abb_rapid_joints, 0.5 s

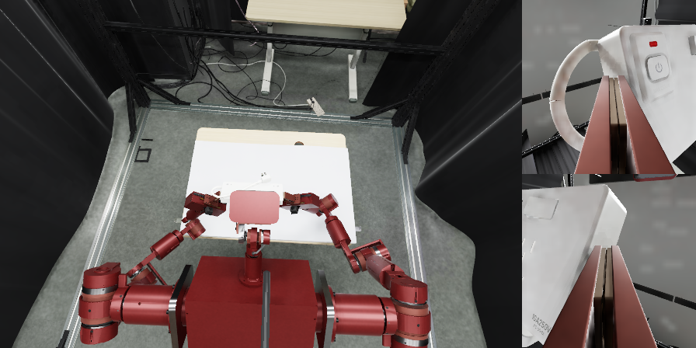R joints -23 87 67 -51 -23 -103 -29, 374 -94 323, -10 55 83, -6 -83 55, 0. L joints 21 85 -40 -54 1 -86 40, 365 149 325, 8 -57 82, -5 -82 -57, 0. Camera 3 -21 1296, 42 2 -91, 4 -100 0
T_ROB_R: MoveAbsJ [-22.8,86.9,67.2,-51.3,-23.2,-102.5,-28.5], vmax, fine, tool0;
T_ROB_R: g_MoveTo 0.0;
T_ROB_L: MoveAbsJ [20.5,85.1,-39.7,-54.0,1.2,-85.6,40.2], vmax, fine, tool0;
T_ROB_L: g_MoveTo 0.0;

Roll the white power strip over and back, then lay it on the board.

T_ROB_R: MoveAbsJ [-34.0,83.5,65.0,-63.1,-15.5,-86.0,-20.6], vmax, fine, tool0;
T_ROB_L: MoveAbsJ [29.4,83.5,-41.0,-65.3,-3.1,-68.3,32.9], vmax, fine, tool0;
